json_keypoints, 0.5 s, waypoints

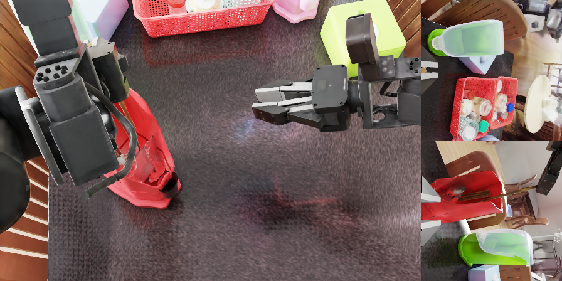R 430 -152 272, 52 78 -35, 77 -61 -20, 22. L 545 45 391, 75 -24 -62, -24 -97 9, 7. Camera 179 69 888, 35 -18 -92, -46 -89 0
{"right": {"points": [367.6, -245.1, 314.9, 414.1, -139.1, 276.7, 446.5, -164.8, 268.1]}, "left": {"points": [454.8, 73.8, 464.9, 541.7, 32.4, 392.1, 548.0, 58.1, 389.8]}}

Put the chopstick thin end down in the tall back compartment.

{"right": {"points": [376.2, -234.9, 319.3, 416.0, -131.2, 269.0, 452.3, -155.1, 267.1]}, "left": {"points": [455.0, 68.4, 461.5, 542.6, 31.7, 387.5, 547.5, 51.1, 386.3]}}
